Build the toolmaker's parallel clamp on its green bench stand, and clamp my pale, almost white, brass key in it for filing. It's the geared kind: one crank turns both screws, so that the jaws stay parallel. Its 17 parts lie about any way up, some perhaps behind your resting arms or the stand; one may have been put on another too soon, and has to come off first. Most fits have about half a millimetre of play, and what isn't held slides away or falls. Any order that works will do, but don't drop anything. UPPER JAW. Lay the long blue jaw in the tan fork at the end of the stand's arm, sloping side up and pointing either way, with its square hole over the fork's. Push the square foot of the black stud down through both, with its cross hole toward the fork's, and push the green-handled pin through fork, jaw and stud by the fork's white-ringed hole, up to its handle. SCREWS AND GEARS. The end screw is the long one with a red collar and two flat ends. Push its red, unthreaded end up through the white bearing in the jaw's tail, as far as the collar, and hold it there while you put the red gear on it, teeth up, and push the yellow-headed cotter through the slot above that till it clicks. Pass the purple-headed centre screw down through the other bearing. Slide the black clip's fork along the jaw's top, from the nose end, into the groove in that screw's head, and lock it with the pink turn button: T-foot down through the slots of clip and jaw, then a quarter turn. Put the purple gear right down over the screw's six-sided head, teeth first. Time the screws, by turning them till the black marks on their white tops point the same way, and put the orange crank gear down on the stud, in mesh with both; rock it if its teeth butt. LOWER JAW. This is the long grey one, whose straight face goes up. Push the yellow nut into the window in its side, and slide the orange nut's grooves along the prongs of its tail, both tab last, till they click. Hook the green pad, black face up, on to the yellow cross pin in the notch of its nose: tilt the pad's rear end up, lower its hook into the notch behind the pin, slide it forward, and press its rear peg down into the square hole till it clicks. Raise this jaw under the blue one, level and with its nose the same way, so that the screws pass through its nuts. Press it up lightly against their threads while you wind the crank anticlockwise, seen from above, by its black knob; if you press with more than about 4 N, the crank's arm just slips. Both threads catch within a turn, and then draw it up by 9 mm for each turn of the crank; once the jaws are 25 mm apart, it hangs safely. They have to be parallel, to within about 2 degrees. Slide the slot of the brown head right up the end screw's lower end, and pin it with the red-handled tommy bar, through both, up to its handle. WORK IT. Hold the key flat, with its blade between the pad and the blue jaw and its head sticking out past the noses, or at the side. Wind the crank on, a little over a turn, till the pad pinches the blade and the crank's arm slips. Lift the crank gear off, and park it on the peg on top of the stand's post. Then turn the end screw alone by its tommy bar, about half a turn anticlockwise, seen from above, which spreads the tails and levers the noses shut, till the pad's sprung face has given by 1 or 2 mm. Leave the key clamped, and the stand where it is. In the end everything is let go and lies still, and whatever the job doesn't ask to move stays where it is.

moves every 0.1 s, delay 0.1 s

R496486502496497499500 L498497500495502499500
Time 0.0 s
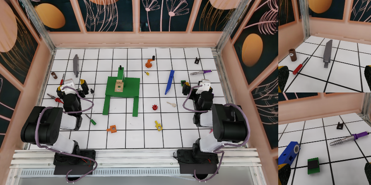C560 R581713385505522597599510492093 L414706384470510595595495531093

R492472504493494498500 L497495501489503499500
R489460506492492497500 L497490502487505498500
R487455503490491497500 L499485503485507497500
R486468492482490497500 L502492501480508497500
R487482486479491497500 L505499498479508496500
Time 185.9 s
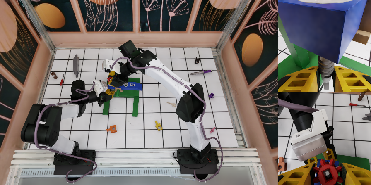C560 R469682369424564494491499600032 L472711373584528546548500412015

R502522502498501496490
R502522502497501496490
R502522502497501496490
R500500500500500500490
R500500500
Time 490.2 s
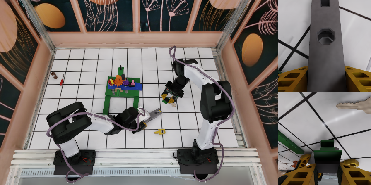C560 R539719365460589478581523445025 L512741341560572535550500414034

R480493486491517510490
R484495492492515508490
R487497493492513507490
R488498490492512507490
R489497489492511508490
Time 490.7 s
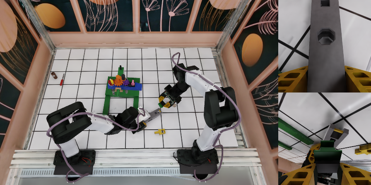C560 R535717359448583480566525429025 L512741341560572535550500414034

R490497493494509506490
R492501495494508506490
R493504496494508505490
R495505496494506505490
R495505496495506505490
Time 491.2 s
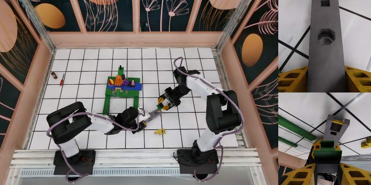C560 R533717356442579482558524422025 L512741341560572535550500414034

R494504497496507505490
R495505497495507505490
R495503498496506504490
R496502500497504504490
R497501500497503503490
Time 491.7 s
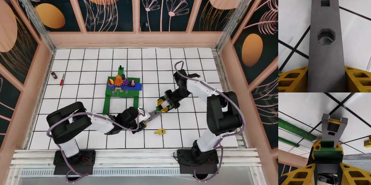C560 R532719355438577483552524418025 L512741341560572535550500414034

R498500500497502503490
R498500500497502502490
R498501500497502502490
R499501500498502501490
hold
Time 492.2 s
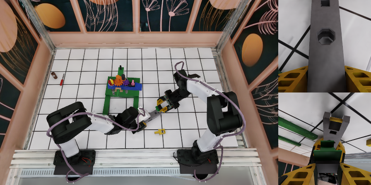C560 R532719355436575483551524417025 L512741341560572535550500414034

R500502499
hold
hold
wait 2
R500504499499500501490
R500507499498500501490
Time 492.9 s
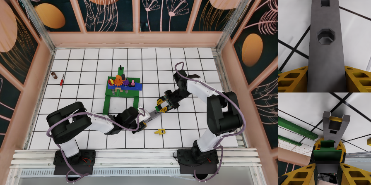C560 R531719355436575483550524416025 L512741341560572535550500414034

R500509499497499502490
R499511500497499502490
R500513500497499502490
R500512499498499502490
R500509500
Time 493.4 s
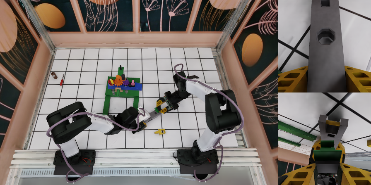C560 R531722354434573481549521415025 L512741341560572535550500414034

R500506500
R500504501
R501504500
R501504500
R501504500
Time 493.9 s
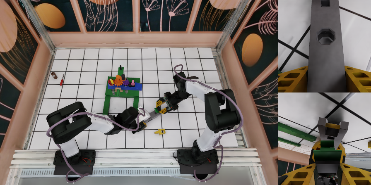C560 R531723354434572481549522415025 L512741341560572535550500414034

R501504500
R501502500
hold
hold
hold
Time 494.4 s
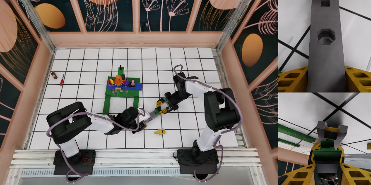C560 R531724354434572480549522416025 L512741341560572535550500414034

hold
R500501500499501500490
R500502500
R498505500493500497490
R497507501488500493490
R497504501490500494490
R498500502489500492490
